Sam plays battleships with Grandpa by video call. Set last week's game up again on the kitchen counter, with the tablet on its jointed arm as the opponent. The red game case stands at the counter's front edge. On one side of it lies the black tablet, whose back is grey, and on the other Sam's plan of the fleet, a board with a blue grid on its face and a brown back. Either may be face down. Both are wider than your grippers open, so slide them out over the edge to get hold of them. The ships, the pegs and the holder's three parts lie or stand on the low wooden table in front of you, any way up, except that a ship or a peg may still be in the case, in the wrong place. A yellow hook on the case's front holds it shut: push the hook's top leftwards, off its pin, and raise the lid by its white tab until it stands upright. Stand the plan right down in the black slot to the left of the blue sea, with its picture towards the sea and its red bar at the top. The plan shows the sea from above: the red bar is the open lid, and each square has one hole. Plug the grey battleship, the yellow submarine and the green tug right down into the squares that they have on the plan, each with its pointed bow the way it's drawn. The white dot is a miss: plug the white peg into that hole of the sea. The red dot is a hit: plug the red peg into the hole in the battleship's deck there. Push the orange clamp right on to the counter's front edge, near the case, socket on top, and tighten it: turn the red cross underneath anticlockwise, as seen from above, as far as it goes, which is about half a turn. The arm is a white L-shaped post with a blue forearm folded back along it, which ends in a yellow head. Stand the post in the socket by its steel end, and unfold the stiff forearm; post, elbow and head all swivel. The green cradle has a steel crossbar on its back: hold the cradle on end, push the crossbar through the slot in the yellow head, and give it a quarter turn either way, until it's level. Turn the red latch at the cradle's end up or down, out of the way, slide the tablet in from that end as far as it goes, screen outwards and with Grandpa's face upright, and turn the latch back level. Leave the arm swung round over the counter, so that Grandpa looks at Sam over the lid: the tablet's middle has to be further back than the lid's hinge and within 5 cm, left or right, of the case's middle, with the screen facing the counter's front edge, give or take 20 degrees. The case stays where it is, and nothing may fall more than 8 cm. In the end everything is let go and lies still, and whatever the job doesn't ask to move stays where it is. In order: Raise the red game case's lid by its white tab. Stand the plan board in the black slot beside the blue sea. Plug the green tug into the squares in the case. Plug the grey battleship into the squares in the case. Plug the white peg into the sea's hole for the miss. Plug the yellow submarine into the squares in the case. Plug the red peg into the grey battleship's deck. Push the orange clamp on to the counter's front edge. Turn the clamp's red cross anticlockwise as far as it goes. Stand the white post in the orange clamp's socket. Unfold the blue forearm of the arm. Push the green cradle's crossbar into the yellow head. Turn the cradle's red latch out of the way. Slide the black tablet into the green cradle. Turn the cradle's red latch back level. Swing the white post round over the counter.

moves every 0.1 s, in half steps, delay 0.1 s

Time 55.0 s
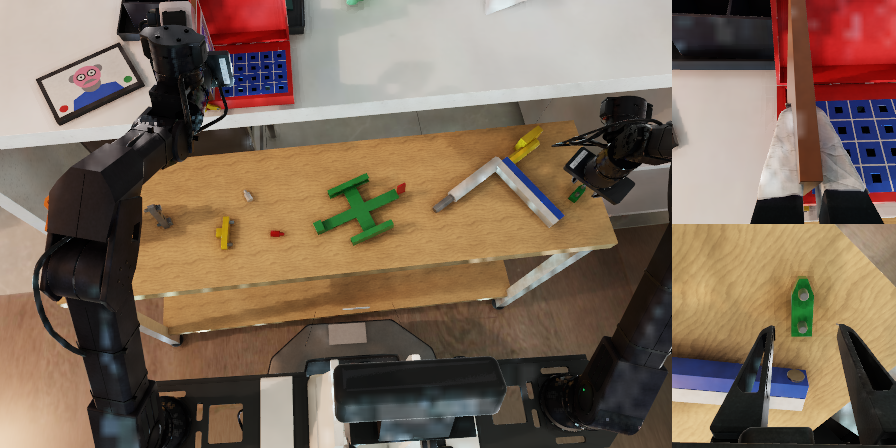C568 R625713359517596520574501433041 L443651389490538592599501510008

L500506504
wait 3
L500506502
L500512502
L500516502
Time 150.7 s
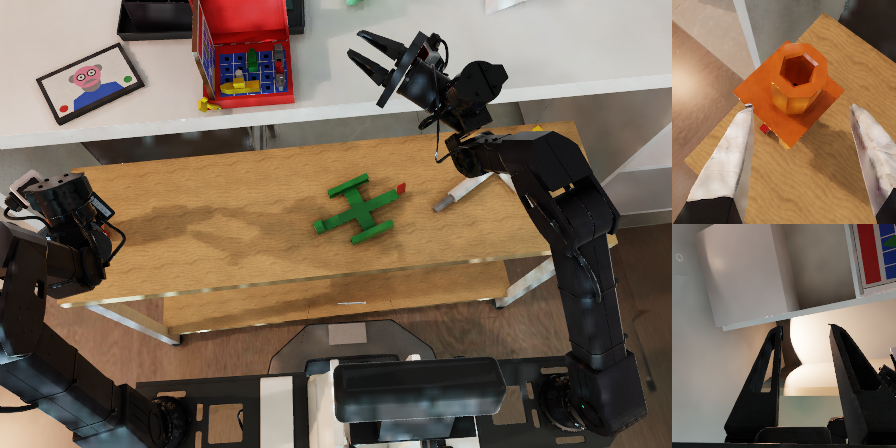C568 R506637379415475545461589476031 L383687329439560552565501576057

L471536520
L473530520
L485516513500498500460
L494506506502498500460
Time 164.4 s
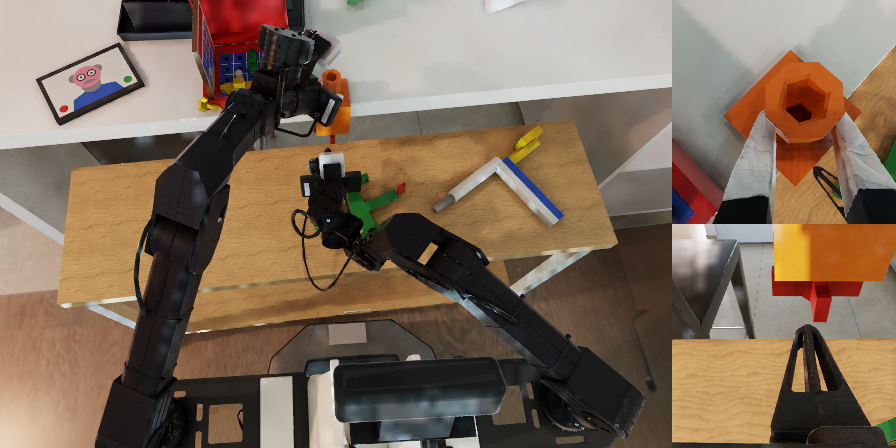C568 R495702372487514598599499513000 L498674385548564560578500438032

L495502510
L495502510
L495502510
L495502510
L495502510
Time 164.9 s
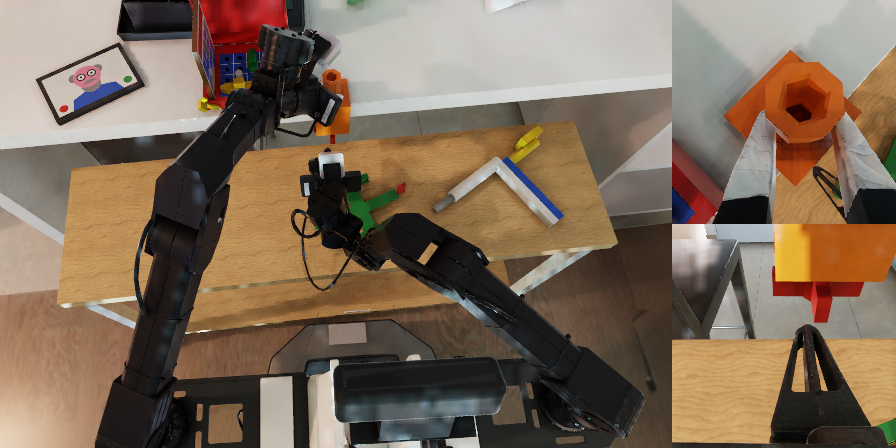C568 R495702372487514598599499513000 L498674385548564560578500438032

L495502510
L495502510
L495502510
L495502510
L495502510
R490500523502500502500 L495502510
R479502547 L495502510
R497506548 L495502510
R522508538 L495502510
R539508523 L495502510
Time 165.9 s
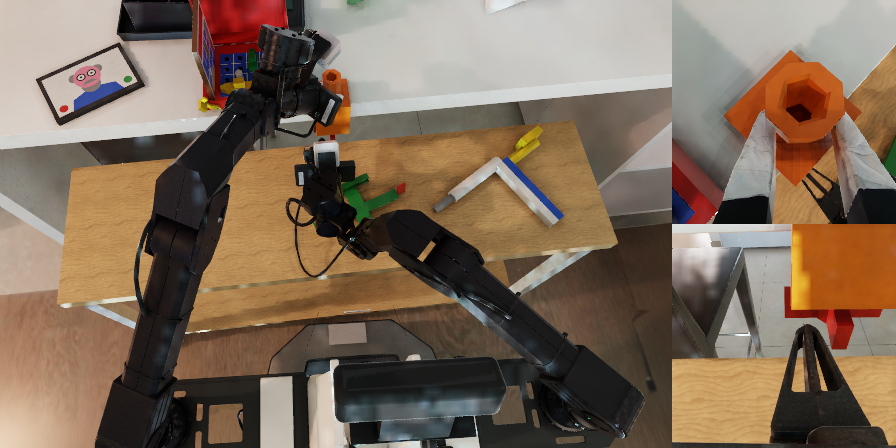C568 R493702378486513598599501514000 L498674385548564560578500438032

R543502511 L495502510
R545502517 L495502510
R546500531 L493502510
R540498537 L493502510
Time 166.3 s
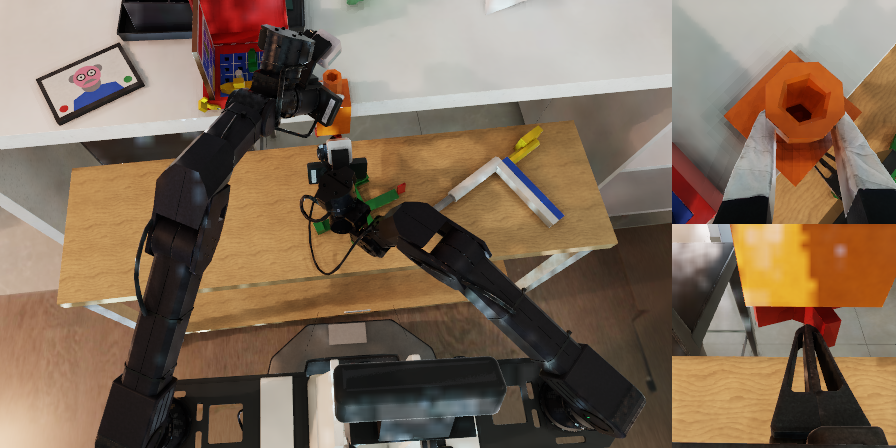C568 R498703380484514598599501516000 L498674385548564560578500438032

R534498538 L493502510
R524494498 L491502509
R521488457 L491502509
R502488436 L493502510
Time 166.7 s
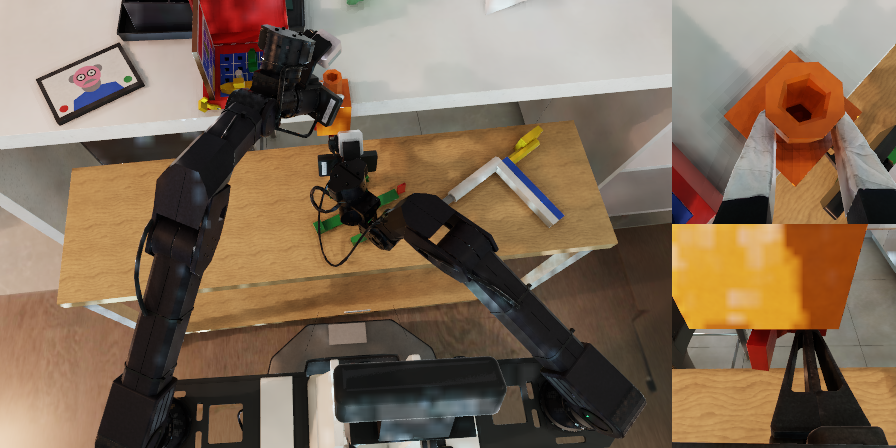C568 R504703383487514598599500513000 L498674385548564560578500438032

R482486437 L493502510
R479488453 L491502509
R478494476 L491502509
R473496490 L493502510
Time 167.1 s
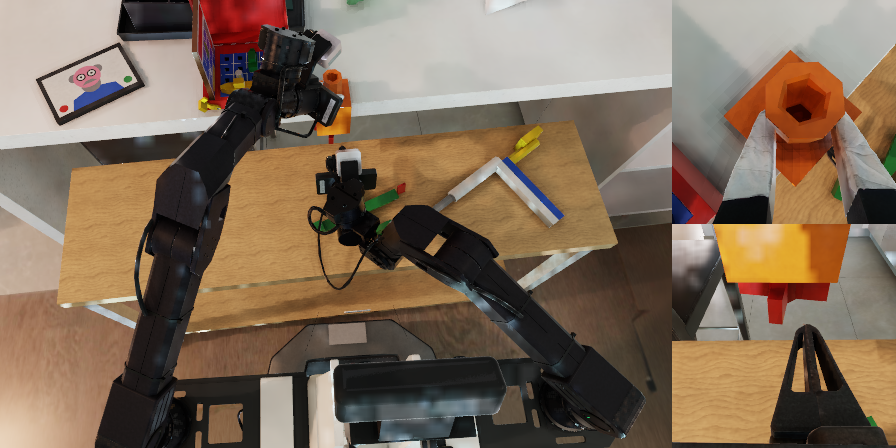C568 R502702373487514598599500514000 L498674385548564560578500438032

R472496496 L493502510
R474500496 L491502509
R478506495 L491502509
R482504497 L491502509
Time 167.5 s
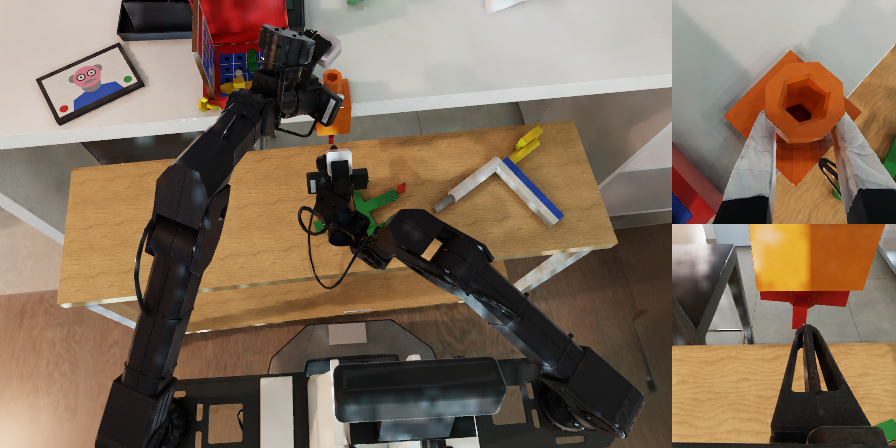C568 R498701373487513598599501513000 L498674385548564560578500438032

R484502497 L493502510
R482500497 L493502510
R484502497 L491502509
R488502495 L493502510
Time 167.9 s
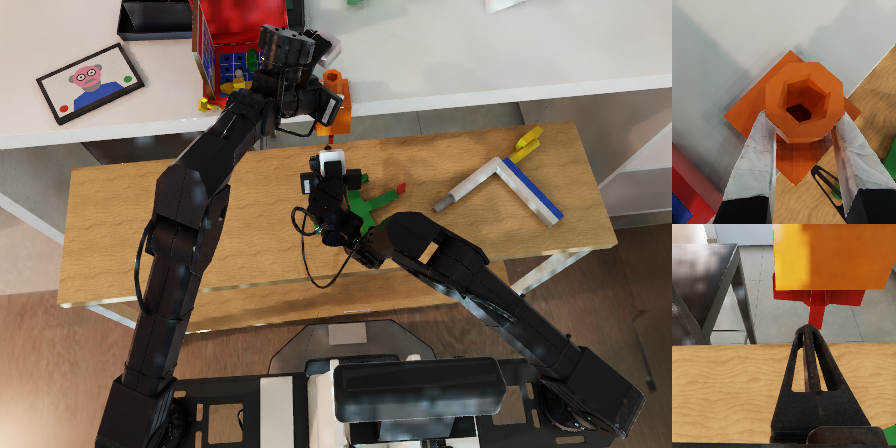C568 R495701373487513598599501513000 L498674385548564560578500438032

R496502496 L491502509
L493502510
L491502509
L491502509
L491502509
L491502509
L493502510
L493502510
L491502509
L491502509
L491502509
L493502510
R492504528 L491502509
R486508557 L491502509
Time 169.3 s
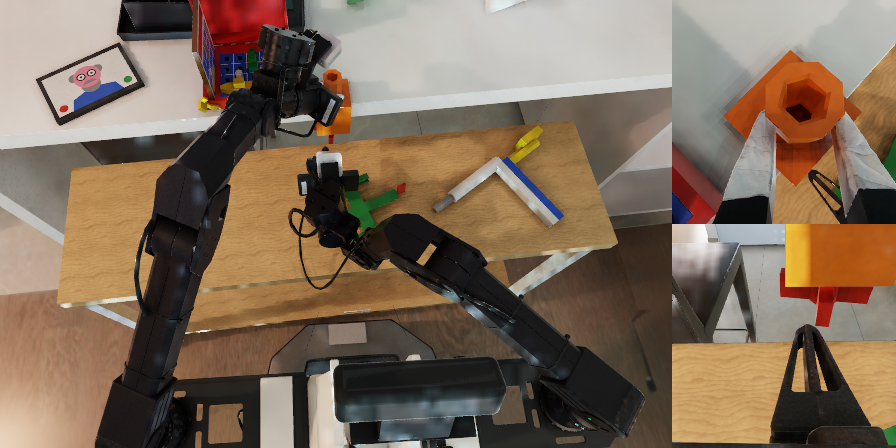C568 R493701372487513598599500513000 L498674385548564560578500438032

R503508550 L493502510
R534510536 L493502510
R547506519 L493502510
R549502513 L491502509
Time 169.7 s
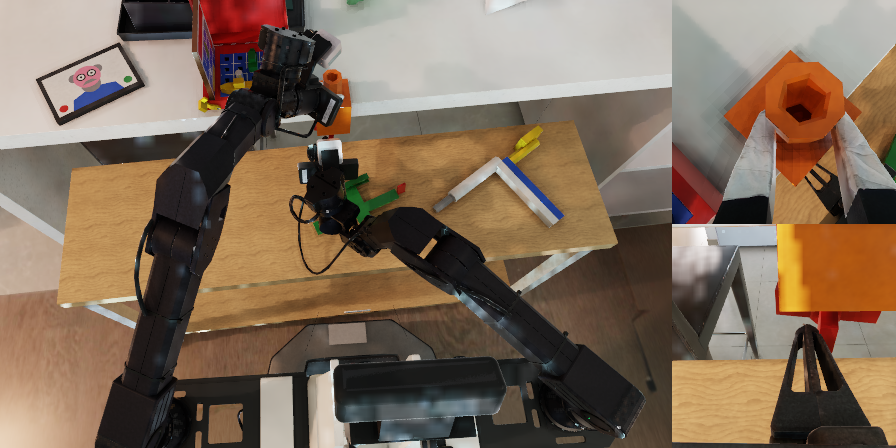C568 R494703379486513598599501514000 L498674385548564560578500437032

R552498526 L491502509
R548496537 L491502509
R536496534 L491502509
R528496528 L491502509
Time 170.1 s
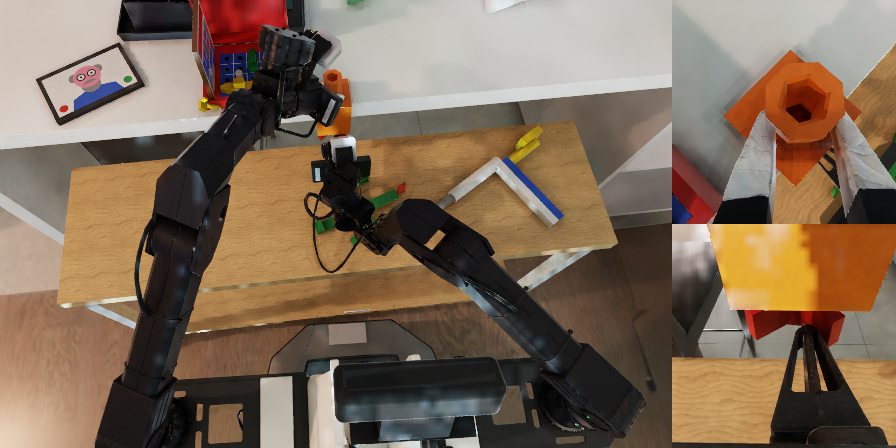C568 R499704381484514598599500516000 L498674385548564560578500437032

R524496528 L491502509
R526496530 L491502509
R526494532 L491502509
R528494534 L491502509
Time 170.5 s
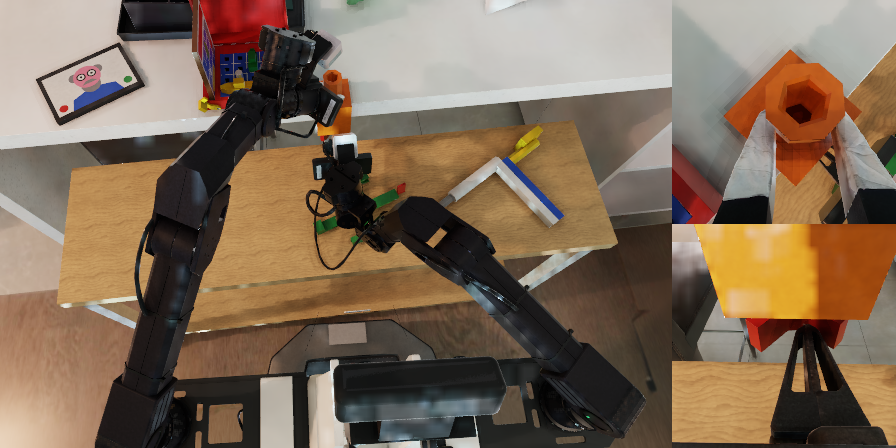C568 R499704382483514598599501517000 L498674385548564560578500437032

R532490508 L491502509
R535488488500506500500 L491500509
R534490476500506500500 L491502509
R519488485 L491500509
